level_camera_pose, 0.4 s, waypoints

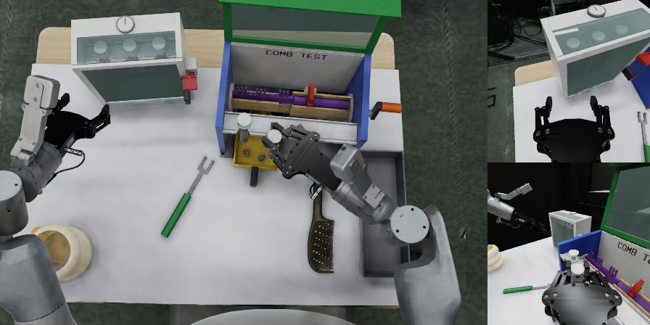R 53 819 225, -79 6 61, 61 0 79, 23. L -289 864 295, 22 58 78, 96 1 -27, 69. Camera 1036, 0 98 22, 100 0 0
R513705306421506561561500579023 L428716324522558578596501473069

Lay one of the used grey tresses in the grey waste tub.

R544706282419512558559511580013
